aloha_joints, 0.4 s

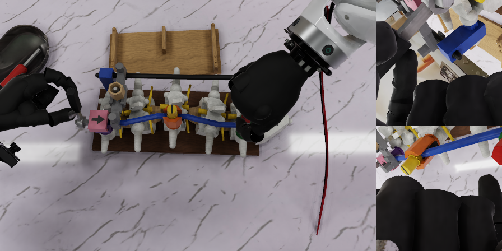R joints -7 -50 -17 -82 -113 -38 -72, 374 -94 164, 0 0 -100, 47 -88 0, 29, tips -18 -121 209, -9 -157 201, -24 -125 103, -9 -127 94, 10 -120 89. L joints 101 -39 -75 -90 -1 -29 -5, 400 203 151, -10 -99 -12, 99 -9 -15, 11, tips 3 150 190, 4 160 183, -15 136 94, 0 135 82, 16 127 79. Camera 151 -2 700, 35 2 -93, 0 -100 -2
[1.767, -0.689, -1.307, -1.575, -0.015, -0.511, -0.081, 0.12, 0.003, 0.150, 0.190, 0.004, 0.160, 0.183, -0.015, 0.136, 0.094, 0.000, 0.135, 0.082, 0.016, 0.127, 0.079, -0.122, -0.868, -0.290, -1.424, -1.966, -0.658, -1.249, 0.31, -0.018, -0.121, 0.209, -0.009, -0.157, 0.201, -0.024, -0.125, 0.103, -0.009, -0.127, 0.094, 0.010, -0.120, 0.089]

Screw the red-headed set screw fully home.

[1.806, -0.727, -1.333, -1.551, 0.158, -0.630, 0.074, 0.00, 0.002, 0.150, 0.191, 0.004, 0.160, 0.183, -0.015, 0.136, 0.094, 0.000, 0.136, 0.082, 0.016, 0.127, 0.079, -0.121, -0.868, -0.290, -1.424, -1.965, -0.657, -1.249, 0.30, -0.018, -0.121, 0.209, -0.009, -0.157, 0.201, -0.024, -0.125, 0.103, -0.009, -0.127, 0.094, 0.010, -0.120, 0.089]
